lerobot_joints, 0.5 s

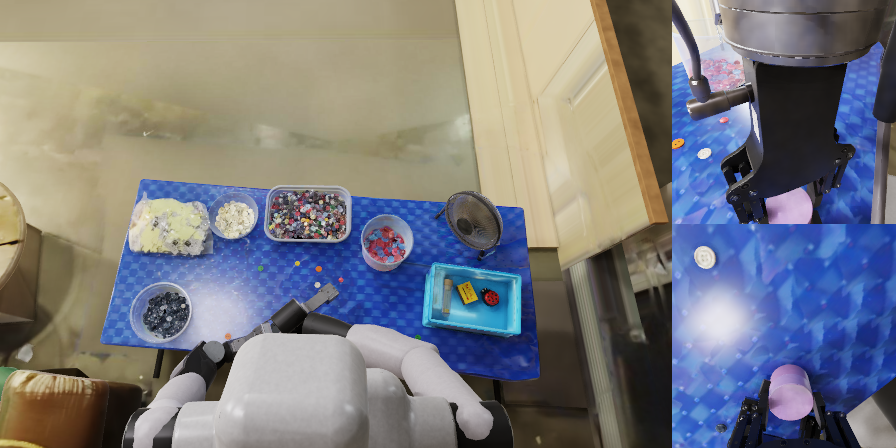R joints 22 -3 -77 -58 124 -27 -65, 234 70 46, 0 0 -100, -79 -62 0, 42. L joints -2 18 41 -29 -1 -46 -33, 231 81 18, 30 -82 -48, -94 -34 0, 42. Camera 58 -22 1419, 34 -2 -94, -2 -100 1
{"right_j1.pos": 22.5, "right_j2.pos": -2.6, "right_j3.pos": -77.4, "right_j4.pos": -57.6, "right_j5.pos": 123.7, "right_j6.pos": -26.8, "right_j7.pos": -65.5, "right_grip.pos": 59, "left_j1.pos": -2.3, "left_j2.pos": 18.1, "left_j3.pos": 41.2, "left_j4.pos": -29.5, "left_j5.pos": -1.2, "left_j6.pos": -46.2, "left_j7.pos": -33.2, "left_grip.pos": 60}

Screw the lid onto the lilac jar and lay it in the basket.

{"right_j1.pos": 16.7, "right_j2.pos": -5.7, "right_j3.pos": -66.6, "right_j4.pos": -56.5, "right_j5.pos": 130.0, "right_j6.pos": -51.5, "right_j7.pos": -57.5, "right_grip.pos": 0, "left_j1.pos": -2.2, "left_j2.pos": 18.1, "left_j3.pos": 41.2, "left_j4.pos": -29.4, "left_j5.pos": -1.1, "left_j6.pos": -46.1, "left_j7.pos": -33.3, "left_grip.pos": 0}
